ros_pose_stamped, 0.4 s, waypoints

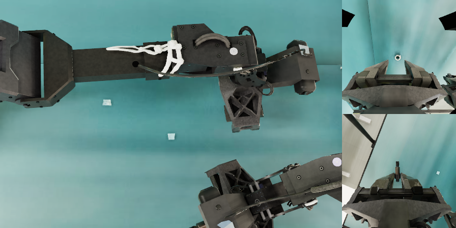R -158 -83 60, -19 48 -86, 92 38 1, 20. L 63 -132 56, 1 -12 -99, -99 -10 0, 53. Camera -187 -6 799, 29 0 -96, 1 -100 1
right_pose: {position: {x: -0.1582, y: -0.0827, z: 0.0602}, orientation: {x: -0.534, y: -0.802, z: -0.151, w: 0.221}}
right_gripper: {position: 0.0200}
left_pose: {position: {x: 0.0631, y: -0.1322, z: 0.0555}, orientation: {x: 0.742, y: -0.668, z: 0.044, w: 0.041}}
left_gripper: {position: 0.0531}

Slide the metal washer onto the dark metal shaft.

right_pose: {position: {x: -0.1576, y: -0.0828, z: 0.0600}, orientation: {x: -0.536, y: -0.800, z: -0.152, w: 0.221}}
right_gripper: {position: 0.0000}
left_pose: {position: {x: 0.0591, y: -0.1303, z: 0.0235}, orientation: {x: 0.739, y: -0.672, z: 0.035, w: 0.030}}
left_gripper: {position: 0.0421}
